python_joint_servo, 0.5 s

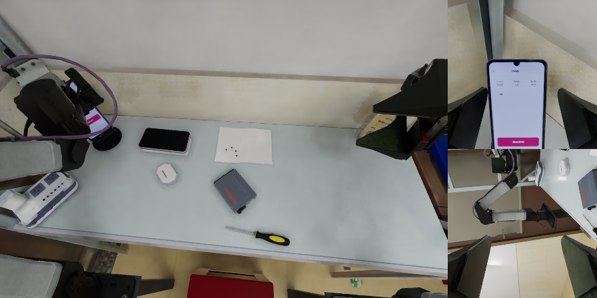R joints -17 94 78 -75 -79 -4, 292 -228 273, 29 94 -20, -2 -20 -98, 87. L joints 7 94 39 50 -32 -10, 432 452 171, 77 63 -7, 63 -76 12, 86. Camera 54 2 560, 52 6 -85, 7 -100 -3
right.servo_j([-0.304, 1.644, 1.368, -1.317, -1.371, -0.062])
right.gripper.move(0.087)
left.servo_j([0.130, 1.647, 0.685, 0.875, -0.551, -0.172])
left.gripper.move(0.086)

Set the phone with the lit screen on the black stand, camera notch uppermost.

left.servo_j([0.079, 1.493, 0.608, 0.797, -0.614, -0.179])
left.gripper.move(0.087)
